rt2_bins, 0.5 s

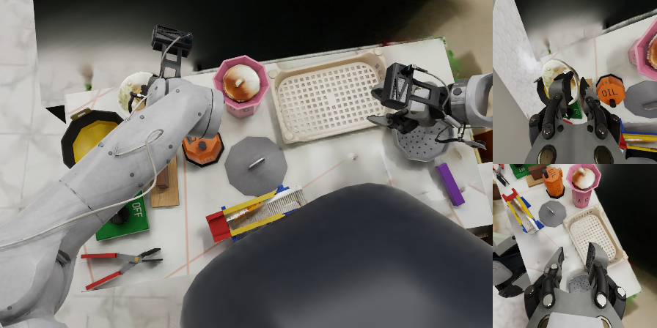R 327 -321 210, 48 57 -67, 77 -64 0, 43. L 543 23 175, 52 8 -85, -47 -80 -37, 11. Camera 181 19 1011, 19 -9 -98, -44 -90 0

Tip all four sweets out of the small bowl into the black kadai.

0 128 128 128 128 128 128 162 126 142 124 86 124 126 255
